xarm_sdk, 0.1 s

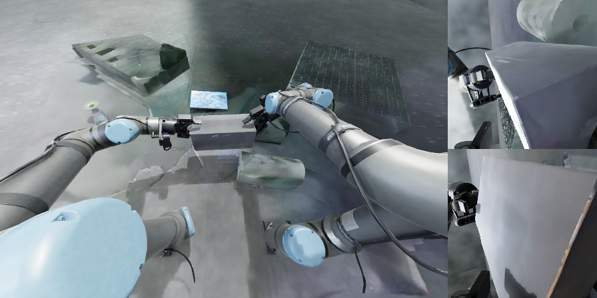R 470 -127 287, -36 84 -40, 3 -42 -91, 88. L 470 93 287, 15 -94 -30, -1 30 -95, 88. Camera 92 -11 775, 47 -2 -88, -1 -100 1
right.set_servo_cartesian([470.0, -126.9, 286.9, -113.8, 7.3, 19.7])
right.set_gripper_position(850)
left.set_servo_cartesian([469.9, 93.4, 286.8, -107.2, 2.2, -171.7])
left.set_gripper_position(850)

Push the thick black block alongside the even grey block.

right.set_servo_cartesian([468.3, -166.8, 287.5, -114.1, 4.9, 17.6])
left.set_servo_cartesian([477.6, 51.1, 290.7, -106.8, 4.7, -173.5])
left.set_gripper_position(848)
